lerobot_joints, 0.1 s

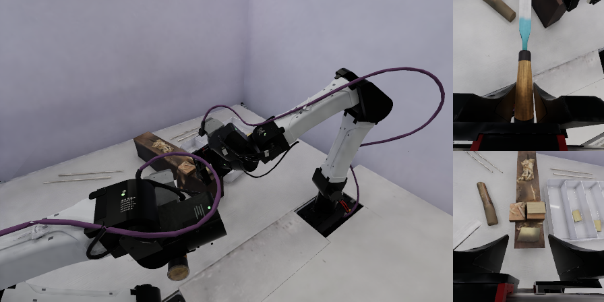R joints 67 83 52 -10 49 30, 247 -19 148, 89 16 -42, 20 -98 6, 85. L joints -108 42 51 -86 -45 -83, 60 179 171, 63 -35 -69, -37 -92 13, 33. Camera -251 274 633, 65 -47 -60, -59 -81 0
{"right_j1.pos": 67.0, "right_j2.pos": 83.2, "right_j3.pos": 52.1, "right_j4.pos": -10.1, "right_j5.pos": 49.2, "right_j6.pos": 29.5, "right_grip.pos": 91, "left_j1.pos": -108.1, "left_j2.pos": 42.2, "left_j3.pos": 51.2, "left_j4.pos": -86.5, "left_j5.pos": -44.9, "left_j6.pos": -83.1, "left_grip.pos": 35}

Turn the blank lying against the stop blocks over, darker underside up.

{"right_j1.pos": 59.9, "right_j2.pos": 90.5, "right_j3.pos": 72.8, "right_j4.pos": -47.1, "right_j5.pos": 30.0, "right_j6.pos": 42.1, "right_grip.pos": 92, "left_j1.pos": -108.1, "left_j2.pos": 42.2, "left_j3.pos": 51.2, "left_j4.pos": -86.5, "left_j5.pos": -44.9, "left_j6.pos": -83.1, "left_grip.pos": 24}
